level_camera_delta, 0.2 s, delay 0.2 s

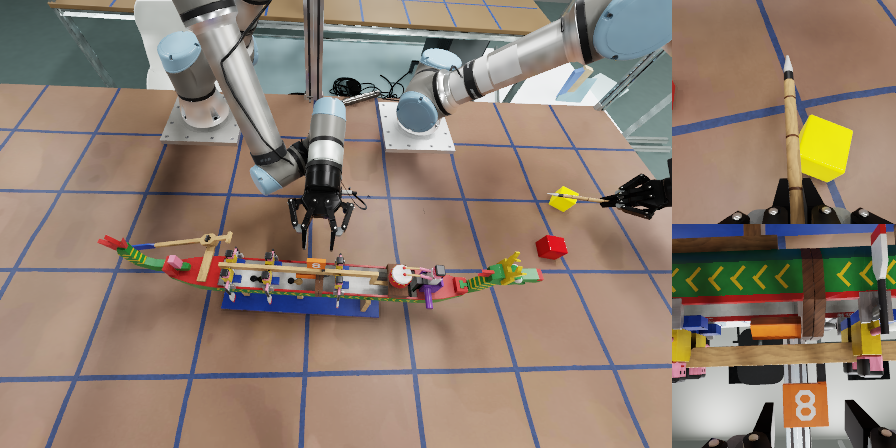R -3 509 241, -4 26 -96, 100 0 -5, 49. L 806 611 452, -52 81 28, 26 -16 95, 10. Camera 706, 6 86 50, 100 -6 0

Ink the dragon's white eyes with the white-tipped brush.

R500500500500500500499 L471447421507466449490
